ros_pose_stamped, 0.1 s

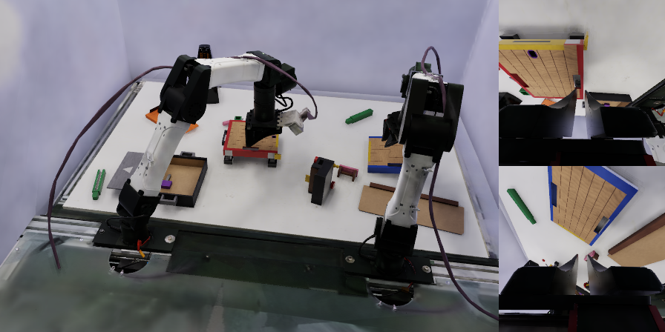R 356 -322 117, 41 -2 -91, -87 -32 -38, 18. L 332 62 90, 3 -2 -100, -100 -5 -3, 15. Camera -714 -79 863, 77 11 -63, 14 -99 0
right_pose: {position: {x: 0.3557, y: -0.3217, z: 0.1170}, orientation: {x: -0.793, y: 0.573, z: -0.176, w: 0.112}}
right_gripper: {position: 0.0181}
left_pose: {position: {x: 0.3323, y: 0.0620, z: 0.0904}, orientation: {x: -0.724, y: 0.690, z: -0.017, w: 0.005}}
left_gripper: {position: 0.0153}

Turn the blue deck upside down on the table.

right_pose: {position: {x: 0.3491, y: -0.3396, z: 0.0882}, orientation: {x: -0.767, y: 0.624, z: -0.141, w: 0.057}}
right_gripper: {position: 0.0183}
left_pose: {position: {x: 0.3313, y: 0.0627, z: 0.0853}, orientation: {x: -0.724, y: 0.690, z: -0.010, w: 0.005}}
left_gripper: {position: 0.0145}
